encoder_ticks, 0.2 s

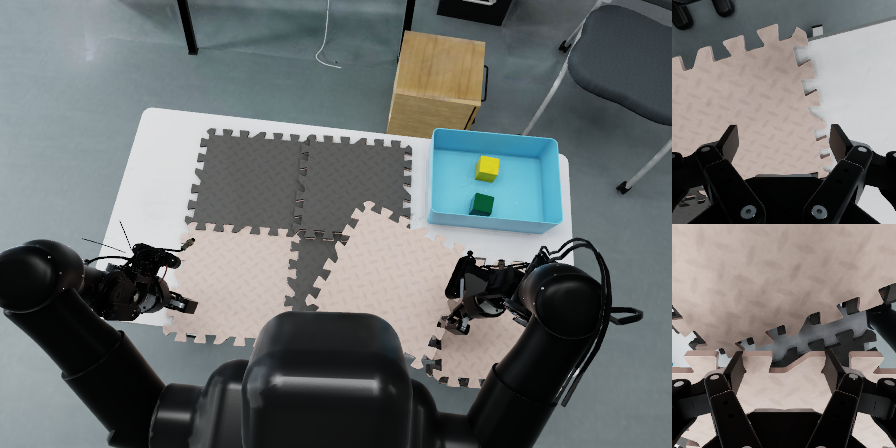R joints 122 -25 -89 106 -83 -14 18, 291 -265 123, 10 24 -97, -93 36 0, 72. L joints -130 41 98 -121 48 0 -2, 238 352 123, 17 -4 -99, 25 97 0, 84. Camera 31 -15 1219, 36 2 -93, 11 -99 2
3431,1763,1034,3254,1102,1889,2257,72,566,2510,3162,676,2593,2052,2021,84

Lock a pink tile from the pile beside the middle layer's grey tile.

3337,1861,1124,3140,1081,1887,2276,60,566,2510,3162,676,2593,2052,2021,85
